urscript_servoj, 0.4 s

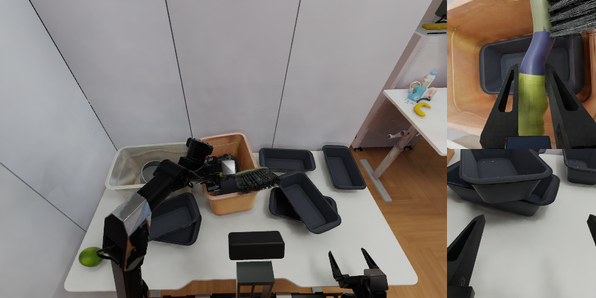R joints 0 1 -1 2 3 -4, 123 -321 110, 100 3 -7, 4 -100 7, 97. L joints -33 108 -106 40 -14 54, 362 47 219, 44 -60 -67, -87 -11 -47, 26. Camera -83 43 815, 69 1 -72, -2 -100 -3
servoj([0.0024, 0.0154, -0.0115, 0.0339, 0.0456, -0.0623]) # right
rq_move(0) # right
servoj([-0.5733, 1.8799, -1.8474, 0.6918, -0.2524, 0.9443]) # left
rq_move(187) # left

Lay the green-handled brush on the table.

servoj([-0.6987, 1.7364, -1.6503, 0.5911, -0.1890, 0.9024]) # left
rq_move(255) # left
